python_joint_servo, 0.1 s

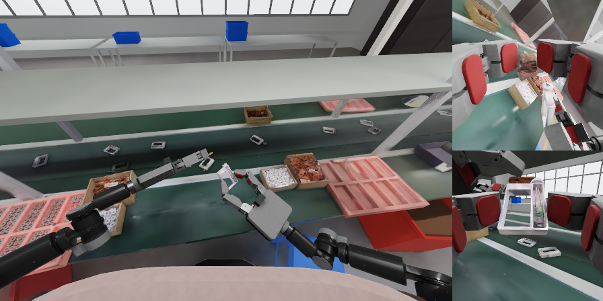R joints -93 71 -152 70 -158 -48 -11, 430 -11 219, 66 73 17, 75 -67 -2, 33. L joints -82 -59 135 -111 37 -2 -100, 511 89 273, 63 -77 -11, -48 -50 72, 20. Torso joints 76. Base. Camera 80 2 751, 69 -1 -73, 0 -100 1
right.servo_j([-1.615, 1.243, -2.655, 1.222, -2.759, -0.843, -0.199])
right.gripper.move(0.033)
left.servo_j([-1.429, -1.036, 2.361, -1.931, 0.639, -0.030, -1.746])
left.gripper.move(0.020)
torso.move(0.076)
base.move(0.000, 0.000, 0.000)

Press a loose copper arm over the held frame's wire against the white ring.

right.servo_j([-1.600, 1.271, -2.692, 1.181, -2.722, -0.860, -0.233])
right.gripper.move(0.024)
